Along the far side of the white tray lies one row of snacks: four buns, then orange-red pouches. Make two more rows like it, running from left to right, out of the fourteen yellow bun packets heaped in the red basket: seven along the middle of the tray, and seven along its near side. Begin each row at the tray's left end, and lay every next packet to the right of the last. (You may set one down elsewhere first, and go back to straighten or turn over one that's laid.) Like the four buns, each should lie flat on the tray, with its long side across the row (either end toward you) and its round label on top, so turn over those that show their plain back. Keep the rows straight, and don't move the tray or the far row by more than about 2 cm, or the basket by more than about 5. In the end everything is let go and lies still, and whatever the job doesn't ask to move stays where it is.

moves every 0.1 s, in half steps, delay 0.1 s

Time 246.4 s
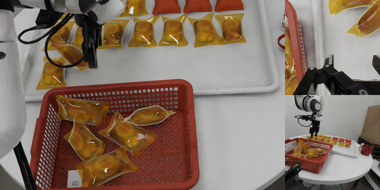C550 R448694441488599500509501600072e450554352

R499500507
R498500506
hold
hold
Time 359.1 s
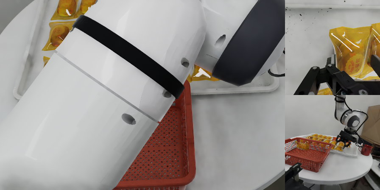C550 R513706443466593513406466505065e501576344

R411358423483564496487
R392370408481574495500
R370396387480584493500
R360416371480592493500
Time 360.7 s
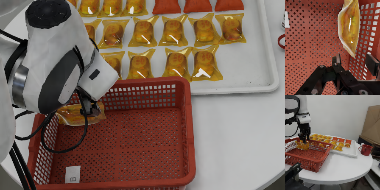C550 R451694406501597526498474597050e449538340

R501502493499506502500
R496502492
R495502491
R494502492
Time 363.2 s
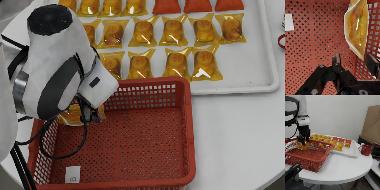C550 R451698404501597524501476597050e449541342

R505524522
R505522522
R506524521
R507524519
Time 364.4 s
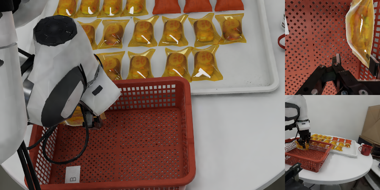C550 R451704405500597524504476597050e451546347

R504532514504494498500
R504526517504494498500
R506524518504494498500
R506524518507494498500
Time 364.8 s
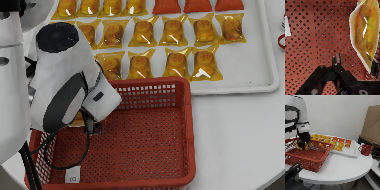C550 R450708404500597523504477597050e452549349

R505518512507496498500
R505516507507498498500
R504512501504500498500
R503508503
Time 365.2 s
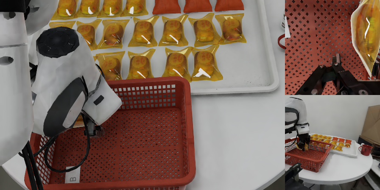C550 R450709403500597523504477597050e452551350

R503506497501504498500
R501504493
R500504487498508499500
R500504487498506499500
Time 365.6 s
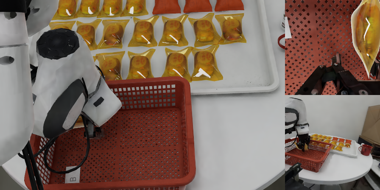C550 R451710403501597523506477597050e452551350

R497502485498508499500
R496502483497508497500
R497500482496508499500
R497500482494508498500
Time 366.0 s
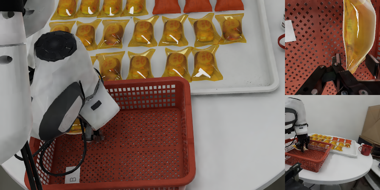C550 R450710401501598522510478597050e451551350

R499500479493508499500
R501498480493508499500
R500494482493508499500
R499492479492510501500
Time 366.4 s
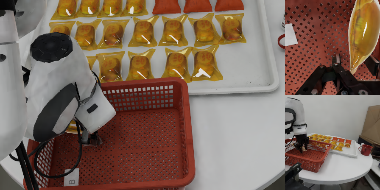C550 R449711398502598519514481597050e448551350

R497492482493508499500
R495490481494508501500
R495490481492508501500
R497492479493508502500
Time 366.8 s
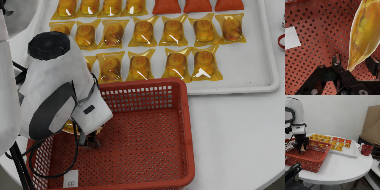C550 R449711396503599516518484597050e445550349

R497492479494508501500
R497490479497510500500
R498490480498508499500
R500490484
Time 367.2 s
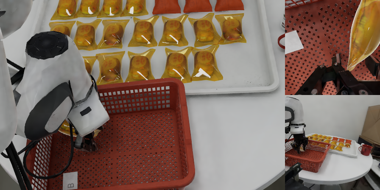C550 R448711394503599513523486596050e444549348

R501490490
R504490493
R502490494
R504490495
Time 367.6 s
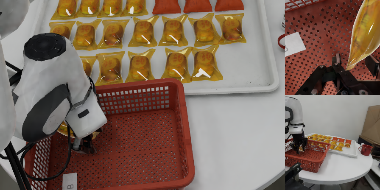C550 R447711392503599513524487596050e443549348

R503492500
R502494501
R502496501
R502500501
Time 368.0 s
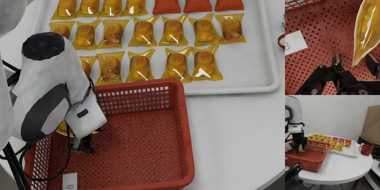C550 R448710392503599513524487596050e442548347

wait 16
R500468503500496500500
R500436503499490502500
R499416502502462504517
R493402499502436507517
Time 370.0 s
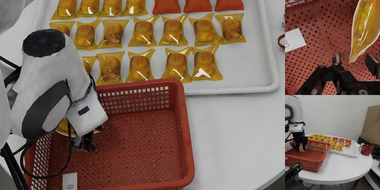C550 R448708393503599513522486597051e443546346

R494418492505416509515
R500440487508406509506
R507462485511400509500
R510478488513400506500
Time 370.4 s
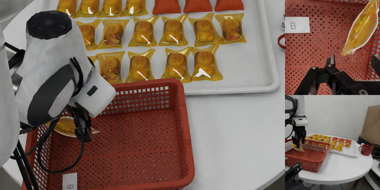C550 R446699394494599515486484598067e452539340

R508486494519400505500
R500488497523400504500
R494492501529400503500
R492496501530400504500
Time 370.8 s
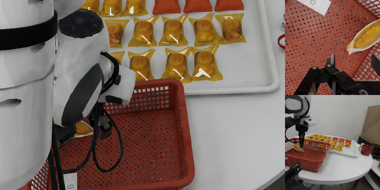C550 R448697393482597516442476578067e470538336

R490500502533402504500
R491500505536404504500
R492500506540404505500
R488498508543406505500
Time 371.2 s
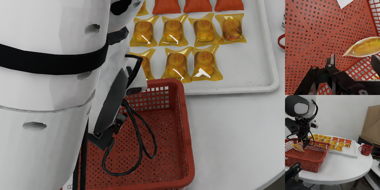C550 R448696392472594518414467539067e485542333

R488498511546408504500
R488498514547408506500
R489498517551410504500
R491498521551410504500
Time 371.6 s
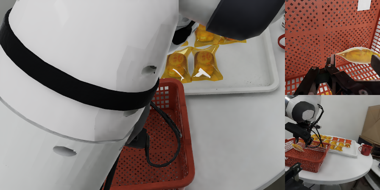C550 R448696391462590521408463490067e499548327

R492498519554412504500
R491498521557412503500
R492498522560416503500
R492498522563418503500e609634401
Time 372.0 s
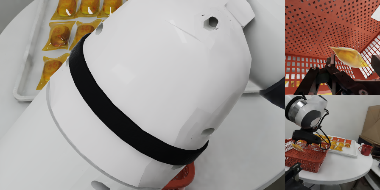C550 R447696391452585522423471443067e514558318

R491498524566422502500e600642396
R491498526567424504500
R491498529550448505500
R490494531535470505500
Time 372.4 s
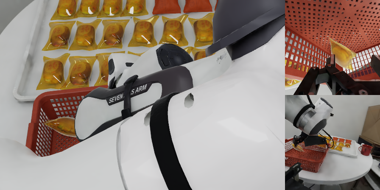C550 R447697391443579523452490413067e526572306

R490494528522486502500
R491492524513490500500
R495492519510492498500
R500494516508494496500
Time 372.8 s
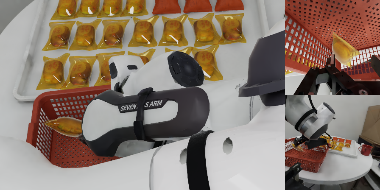C550 R446697393438574526458497409067e530581300

R501496511507496498500
R502500504
hold
hold
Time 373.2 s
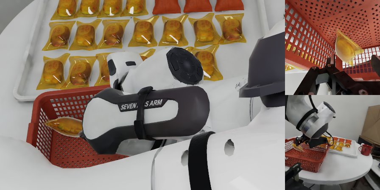C550 R446696394439574527460500408067e530581300

hold
hold
hold
hold
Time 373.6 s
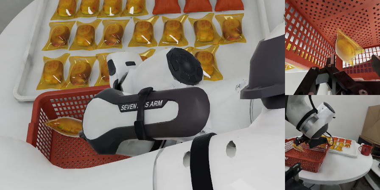C550 R446696394439574527460500408067e530582300

hold
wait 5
R485520508
R472542518500500503500
R457560527
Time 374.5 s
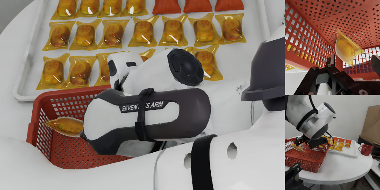C550 R446697394438574527461500408067e530583301

R448570537
R447568542
R450562542
R465546536
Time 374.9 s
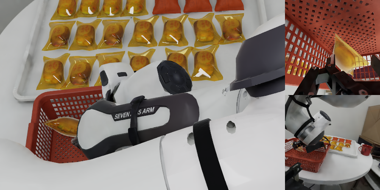C550 R439705396437573525463500407067e528589309

R480532530
R494518523501506498460
R503508515501506498460
R505502512500506500460
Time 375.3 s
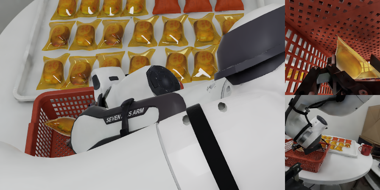C550 R435710399437573525463500407060e526593316

R504500508500506500460
R503498505500506500460
R503498505500506500460
R505496504500506500460
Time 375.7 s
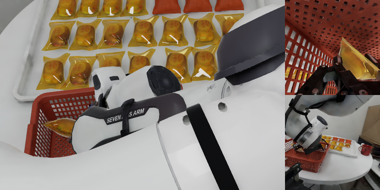C550 R435710399437573526463501407046e526593316

R503494503500506500460
R504494501498506499490
R504492501498506499490
R506492499498506499490
R506490499498506499490
R508478494498506499490
R509466489497506500490
R516432490497506500490
R523402491498506499490
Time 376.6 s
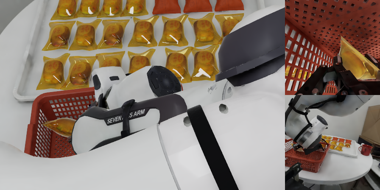C550 R435709399436573526463501407046e527592314

R531380487497504497490
R537370481494504495490
R528404476491502495490
R517442473489502494490
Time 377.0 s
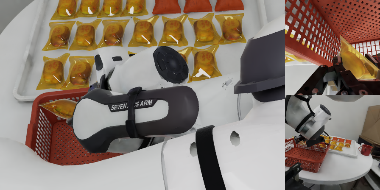C550 R439693400436571530462504408046e529586306

R505476475490502497490
R497492482490504497490
R496496489491504498490
R499496492491504498490
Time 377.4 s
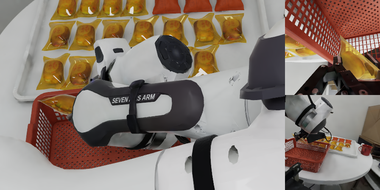C550 R440689398436572528462503408046e530581301

R503496497493504496490
R503496500495502496490
R502496501
R500496503
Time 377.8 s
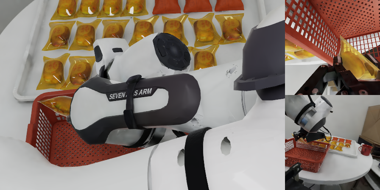C550 R440689397437573527461500408046e529579302

hold
hold
hold
hold
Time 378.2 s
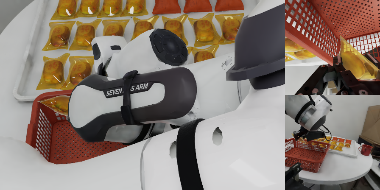C550 R440688397438574526461500408046e528577303

hold
hold
hold
R516482500492516509490
R533462501486530514490
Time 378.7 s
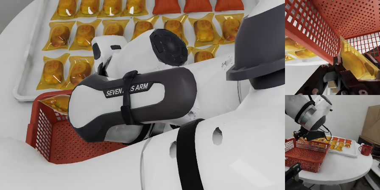C550 R440688397438574527460500408046e528576302

R553444502475550524490
R570432501466562529490
R578432497460570532490
R580438494458570535490
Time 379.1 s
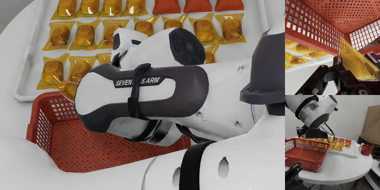C550 R447681399437570534440483422046e529575294

R579446493455568538490
R579454493454568540490
R579462496454566543490
R582466495454564545490
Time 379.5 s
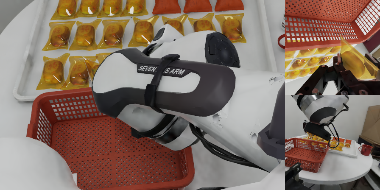C550 R460674400437565544423455455046e530573281

R583472497455562548490
R584474499455560551490
R584478502455560554490
R586478506457558558490
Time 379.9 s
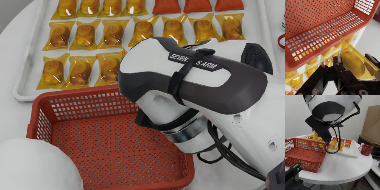C550 R473671400439561551427431495046e529573272

R589482512459556559490
R591482516460556563490
R591484519461554566490
R590486520464554569490
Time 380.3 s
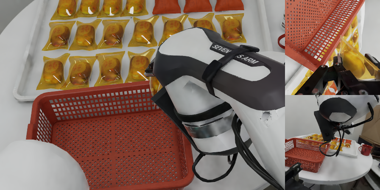C550 R487671399441556557453418532046e528573266

R590488520464550571490
R589490522466550573490
R588496519464548574490
R588502519464546577490e508534499
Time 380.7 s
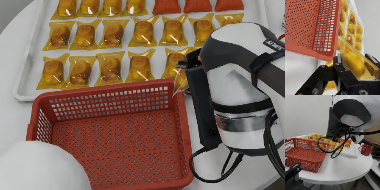C550 R500671401441550564493418557046e528576263

R585510516466544578490
R585516516465542580490
R583526519465538580490
R580534522465536583490
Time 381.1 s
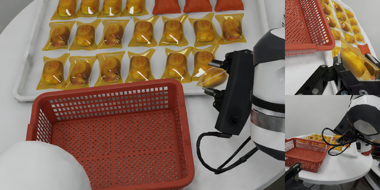C550 R513673401442541571537436568046e529579263

R578542526467534584490
R575548526467532584490
R573558525469530584490
R569566523471528582490
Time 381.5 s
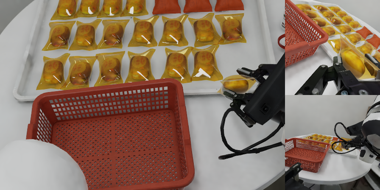C550 R525680402443534575569470566046e531584266

R547574521481518560490
R527578520492508538490
R509564518499500523490
R500548516504498517490e506550536
